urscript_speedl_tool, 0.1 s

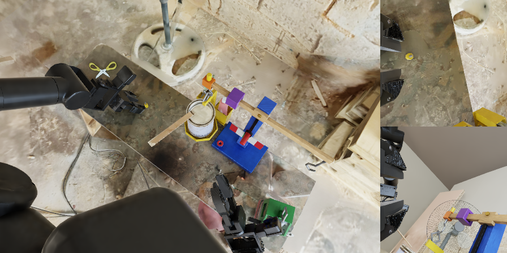R 80 749 111, -41 -52 75, 29 71 65, 35. L -209 907 450, 38 87 30, 62 0 -78, 28. Camera 995, 0 93 36, 100 0 0

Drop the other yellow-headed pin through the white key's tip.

speedl(in_tool([0.012, 0.010, 0.001, 0.00, 0.00, 0.00]), a=5) # right
rq_move(144) # right
speedl(in_tool([-0.005, -0.019, 0.001, 0.01, 0.00, -0.02]), a=5) # left
rq_move(168) # left
